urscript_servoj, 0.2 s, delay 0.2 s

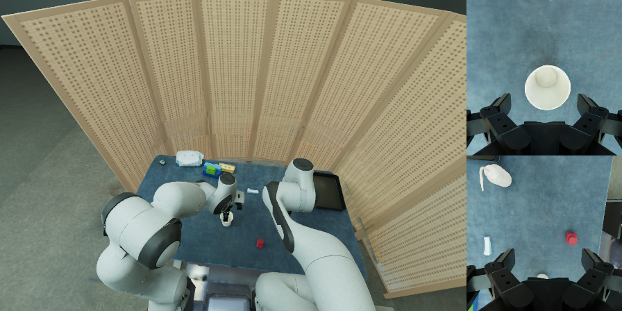R joints 0 -41 1 -153 0 113 45, 337 -250 318, 2 -1 -100, -100 -1 -2, 85. L joints -9 -1 -24 -148 0 147 12, 374 16 128, 0 1 -100, -100 -2 0, 85. Camera -104 -22 1148, 66 2 -75, 7 -100 3
servoj([-0.0055, -0.7123, 0.0090, -2.6679, -0.0034, 1.9773, 0.7771]) # right
rq_move(0) # right
servoj([-0.1500, -0.0152, -0.4146, -2.5869, -0.0062, 2.5697, 0.2083]) # left
rq_move(0) # left

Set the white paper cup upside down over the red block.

servoj([-0.1493, 0.0471, -0.4161, -2.6039, 0.0425, 2.6419, 0.1626]) # left
